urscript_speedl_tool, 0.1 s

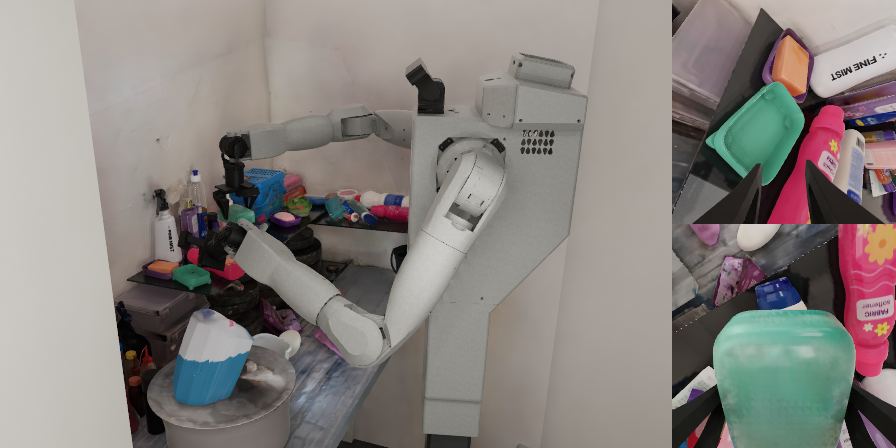R -303 643 1859, 1 100 0, -78 1 -63, 78. L -374 708 1649, -58 56 59, 8 -68 73, 31. Base. Camera 1077, 0 34 94, 100 0 0

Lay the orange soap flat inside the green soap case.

speedl(in_tool([0.000, 0.000, 0.000, 0.00, 0.00, 0.00]), a=5) # right
rq_move(50) # right
speedl(in_tool([0.100, 0.018, 0.017, 0.39, 0.11, 0.60]), a=5) # left
rq_move(142) # left
set_base([0.000, 0.000, 0.00])
